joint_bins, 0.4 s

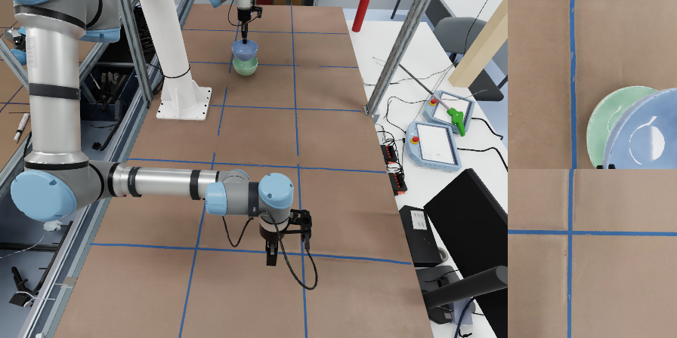R joints 89 -93 93 -87 130 2, 473 -843 180, 0 -10 -99, 0 -99 10, 88. L joints -36 -80 -127 -114 -118 -68, 300 372 160, 0 -16 -99, -1 -99 16, 7. Camera 440 -1117 990, -4 58 -82, 100 6 -1

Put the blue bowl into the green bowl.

128 128 128 128 128 128 255 131 127 135 121 130 126 0
